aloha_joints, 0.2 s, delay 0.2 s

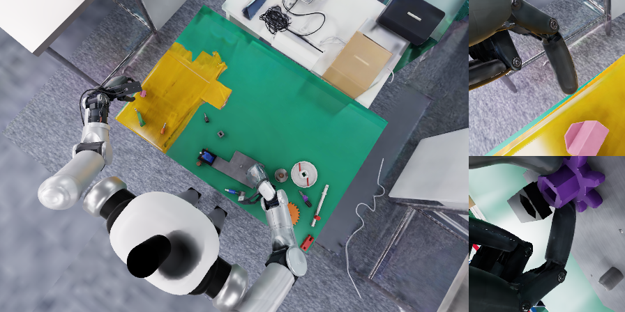R joints -46 -22 76 -64 76 1 -26, 383 -130 27, 33 -7 -94, 25 97 2, 19, tips 70 131 57, 54 126 141, 33 96 74, 11 104 76, -12 113 68. L joints -16 26 37 -59 -62 -36 -14, 371 594 81, 22 -31 -92, -90 -42 -8, 53, tips 54 -120 102, 2 -148 153, -10 -96 73, -31 -98 75, -50 -97 68. Camera 291 -68 1117, 11 7 -99, 59 -80 1
[-0.286, 0.454, 0.654, -1.038, -1.075, -0.620, -0.250, 0.55, 0.054, -0.120, 0.102, 0.002, -0.148, 0.153, -0.010, -0.096, 0.073, -0.031, -0.098, 0.075, -0.050, -0.097, 0.068, -0.809, -0.391, 1.330, -1.124, 1.319, 0.017, -0.452, 0.18, 0.070, 0.131, 0.057, 0.054, 0.126, 0.141, 0.033, 0.096, 0.074, 0.011, 0.104, 0.076, -0.012, 0.113, 0.068]

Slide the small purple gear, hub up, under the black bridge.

[-0.286, 0.454, 0.654, -1.038, -1.075, -0.620, -0.250, 0.59, 0.053, -0.120, 0.101, 0.002, -0.147, 0.152, -0.010, -0.096, 0.073, -0.031, -0.098, 0.075, -0.050, -0.097, 0.068, -0.820, -0.372, 1.326, -1.085, 1.314, 0.001, -0.466, 0.09, 0.070, 0.131, 0.057, 0.054, 0.126, 0.141, 0.033, 0.096, 0.074, 0.011, 0.104, 0.076, -0.012, 0.113, 0.068]
